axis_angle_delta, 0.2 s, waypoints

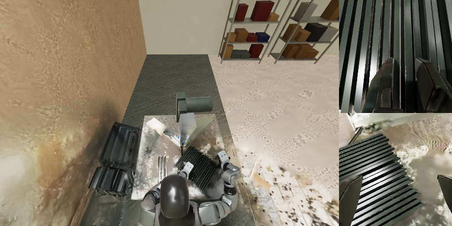R 306 -276 177, 73 30 -61, 38 -93 -1, 82. L 285 -111 23, 54 -48 -69, -66 -75 0, 23. Camera -53 14 1055, 66 1 -75, -1 -100 -3

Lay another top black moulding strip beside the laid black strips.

right position: 0.0 0.0 0.0
left position: 0.0 0.1 -0.2; rotation: 0.61 0.61 -0.50 0.2; gripper: 2.4
